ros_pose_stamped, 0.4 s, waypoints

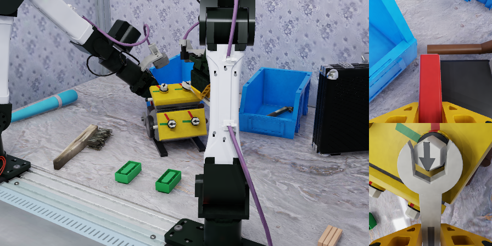R 332 -78 146, -9 27 -96, 95 -27 -16, 14. L 417 111 86, 56 -51 -65, -68 -73 0, 16. Camera -575 -594 513, 78 49 -39, 53 -85 -1
right_pose: {position: {x: 0.3318, y: -0.0777, z: 0.1459}, orientation: {x: -0.795, y: -0.589, z: -0.045, w: 0.137}}
right_gripper: {position: 0.0139}
left_pose: {position: {x: 0.4169, y: 0.1113, z: 0.0862}, orientation: {x: 0.847, y: -0.331, z: 0.387, w: 0.152}}
left_gripper: {position: 0.0161}

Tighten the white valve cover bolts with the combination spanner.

right_pose: {position: {x: 0.3303, y: -0.0739, z: 0.1462}, orientation: {x: -0.815, y: -0.568, z: -0.110, w: 0.023}}
right_gripper: {position: 0.0000}
left_pose: {position: {x: 0.4171, y: 0.1114, z: 0.0863}, orientation: {x: 0.847, y: -0.331, z: 0.387, w: 0.152}}
left_gripper: {position: 0.0000}
